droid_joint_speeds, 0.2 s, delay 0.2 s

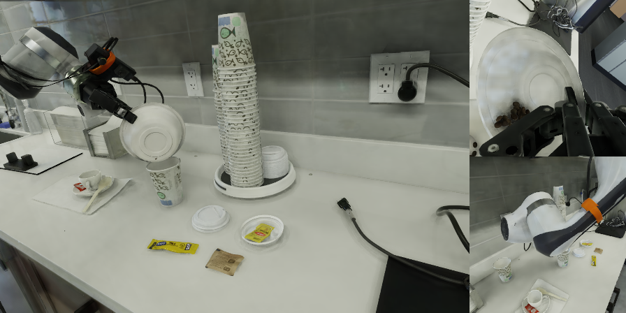R joints 21 31 19 -96 -59 73 -78, 543 119 249, 5 -93 -36, -77 -27 58, 10. Camera 204 -512 417, 66 64 -39, 65 -75 -12

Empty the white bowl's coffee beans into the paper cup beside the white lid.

[0.04, 0.17, -0.01, 0.27, -0.09, -0.14, -0.65, 0.90]
